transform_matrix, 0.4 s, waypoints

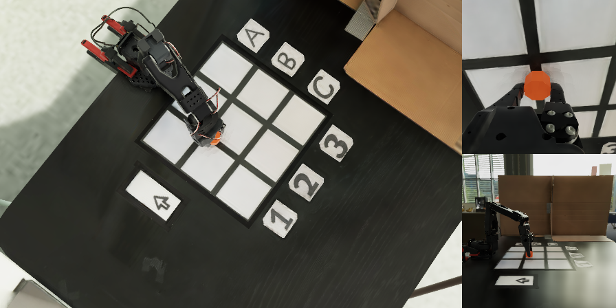R 205 -49 25, 14 -2 -99, 12 99 -1, 28. Camera 432 -301 1360, -13 18 -98, 81 59 0
matrix: -0.983 0.124 0.136 0.205 0.122 0.992 -0.024 -0.049 -0.138 -0.007 -0.990 0.025; gripper: 0.028

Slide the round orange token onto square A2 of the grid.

matrix: -0.988 0.006 0.154 0.144 0.004 1.000 -0.013 -0.011 -0.154 -0.012 -0.988 0.027; gripper: 0.022
